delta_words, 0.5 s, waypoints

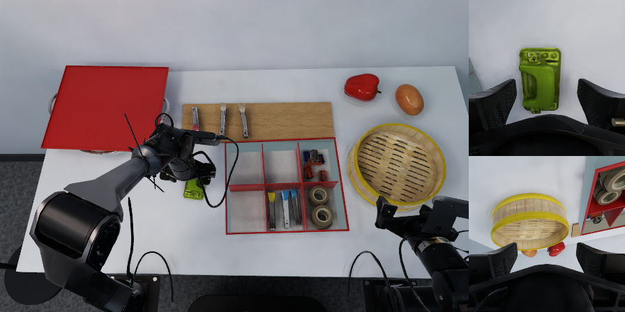R 314 703 170, 3 68 73, -97 -15 18, 87. L -158 806 274, -2 100 -1, -99 -2 14, 72. Camera 854, -5 92 38, 100 5 0

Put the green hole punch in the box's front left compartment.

R right 62 up 5 near 18 tipaway 22 cw 13 tipright 16 open 12 L right 7 up 6 away 7 tipright 1 close 1
